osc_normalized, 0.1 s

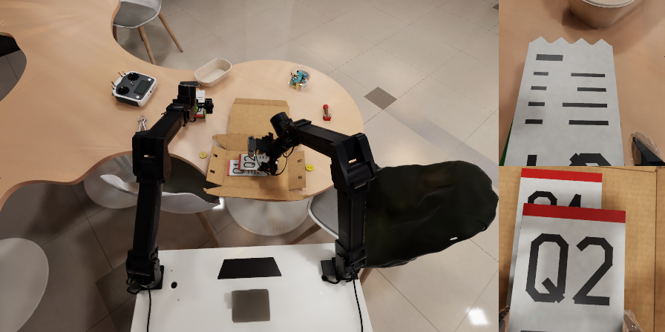R 392 -57 38, 5 54 -84, 100 -8 0, 70. L 674 201 61, 78 -2 -63, -2 -100 0, 87. Camera -145 12 875, 53 -3 -85, -5 -100 1

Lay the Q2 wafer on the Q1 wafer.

[-0.003, 0.005, 0.002, 0.000, 0.000, 0.000, -0.45, 0.000, 0.000, 0.000, 0.000, 0.000, 0.000, -1.00]
